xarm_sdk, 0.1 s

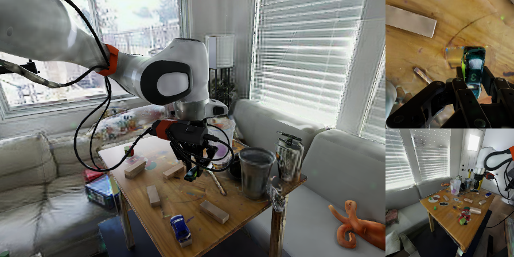R 477 -75 69, 1 1 -100, -31 95 1, 28. Camera 127 -451 416, 63 67 -39, 72 -70 -4
arm.set_servo_cartesian([477.3, -74.7, 69.0, 179.4, 0.6, -161.9])
arm.set_gripper_position(273)

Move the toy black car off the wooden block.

arm.set_servo_cartesian([474.4, -62.1, 56.1, 179.8, -0.3, -175.8])
arm.set_gripper_position(2)
